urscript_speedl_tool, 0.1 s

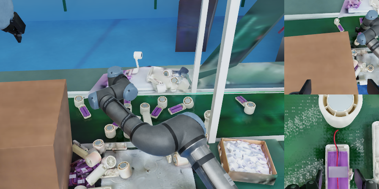R -131 1082 1218, -1 100 1, 92 1 -40, 56. L -390 387 773, 0 89 46, 100 0 0, 88. Camera 1120, 0 60 80, 100 0 0

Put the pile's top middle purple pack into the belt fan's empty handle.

speedl(in_tool([-0.042, 0.007, -0.209, 0.05, -0.08, 0.27]), a=5) # right
rq_move(92) # right
speedl(in_tool([0.000, 0.000, 0.000, 0.00, 0.00, 0.00]), a=5) # left
rq_move(0) # left
